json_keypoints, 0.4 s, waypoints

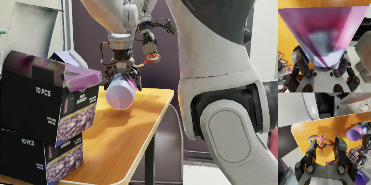R 208 -295 182, -35 39 -85, 16 92 36, 55. L 247 11 79, 3 -16 -99, -99 -14 -1, 104. Camera -34 892 269, 24 -95 -21, -97 -25 0
{"right": {"points": [249.9, -342.2, 283.6, 201.7, -329.8, 168.1, 213.6, -260.6, 195.1]}, "left": {"points": [244.2, 29.9, 197.5, 186.0, 2.4, 78.7, 309.0, 19.9, 79.3]}}

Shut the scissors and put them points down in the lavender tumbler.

{"right": {"points": [273.2, -328.4, 315.9, 214.8, -280.3, 219.4, 234.8, -239.4, 240.8]}, "left": {"points": [239.4, 67.9, 213.3, 221.6, -5.8, 111.2, 300.9, 22.9, 111.5]}}
